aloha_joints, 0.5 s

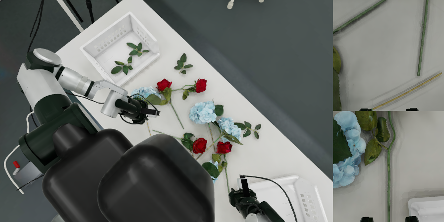R joints -4 -82 27 -108 -76 36 -123, 245 -363 139, 19 24 -95, 80 -60 1, 27. L joints -14 74 -53 -128 25 36 72, 183 202 128, 24 -36 -90, -80 -60 3, 27. Camera 153 20 1056, 13 13 -98, 72 -69 0
[-0.245, 1.297, -0.919, -2.233, 0.437, 0.629, 1.250, 0.31, -0.069, -1.436, 0.465, -1.882, -1.331, 0.636, -2.145, 0.31]

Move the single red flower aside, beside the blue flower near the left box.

[-0.259, 1.219, -0.946, -2.257, 0.387, 0.693, 1.272, 0.30, -0.069, -1.436, 0.465, -1.882, -1.331, 0.636, -2.145, 0.30]
